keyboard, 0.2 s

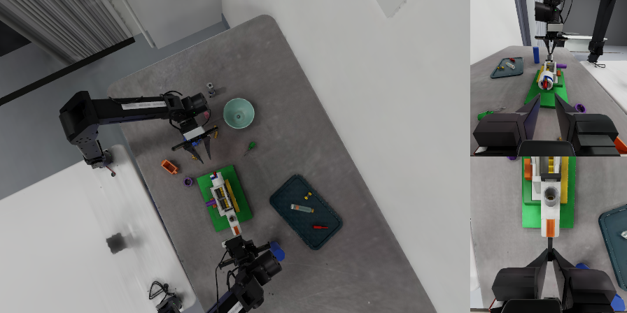R 22 837 -209, -11 96 27, 93 0 36, 8. L -105 817 83, 41 31 -86, -90 -3 -44, 24. Camera 936, 0 99 11, 100 0 0

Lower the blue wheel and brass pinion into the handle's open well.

R> d2 f1 s6 x8 L> a3 r4 w2 i1 q3 j2 z26
